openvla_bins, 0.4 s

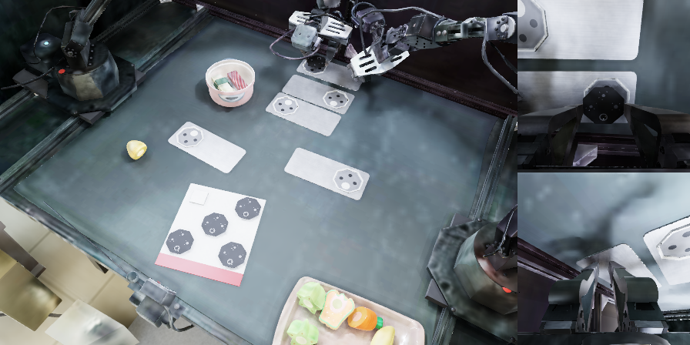R 248 -242 1001, -26 11 96, -88 38 -28, 10. L 149 -290 1029, 2 59 81, -88 -37 29, 45. Camera 683, 0 -59 -81

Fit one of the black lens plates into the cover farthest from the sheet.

128 130 131 128 128 128 39 128 128 128 128 128 128 169
